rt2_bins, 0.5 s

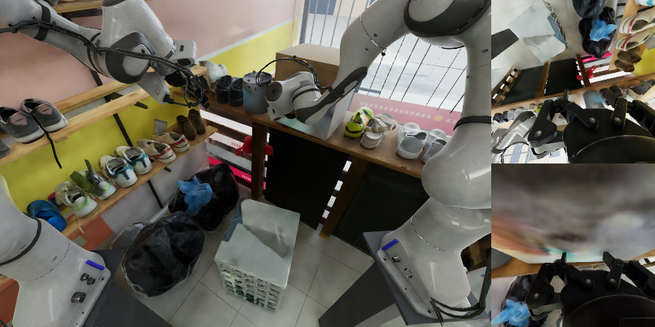R 646 -301 78, 55 -50 -67, -69 -72 -3, 88. L 450 128 286, 39 -30 -87, 76 64 12, 88. Camera -235 0 624, 73 -3 -69, -6 -100 -2

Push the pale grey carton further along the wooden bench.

0 148 104 133 125 125 137 1 128 128 128 128 128 128 0
